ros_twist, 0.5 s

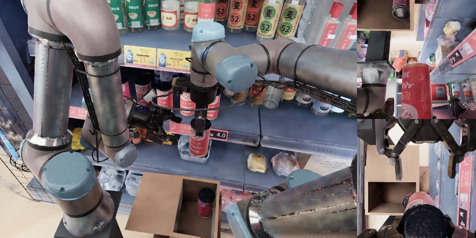R 223 -33 -158, -1 -1 -100, 100 -9 -1, 65. L 235 35 -194, -5 -94 -34, 100 -5 0, 88. Camera -328 -6 373, 74 6 -67, 8 -100 0

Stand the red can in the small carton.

right_twist: {linear: {x: -0.039, y: -0.013, z: -0.044}, angular: {x: 0.00, y: 0.07, z: 0.00}}
right_gripper: {position: 0.024}
left_twist: {linear: {x: 0.020, y: 0.055, z: 0.001}, angular: {x: 0.01, y: 0.00, z: 0.06}}
left_gripper: {position: 0.088}
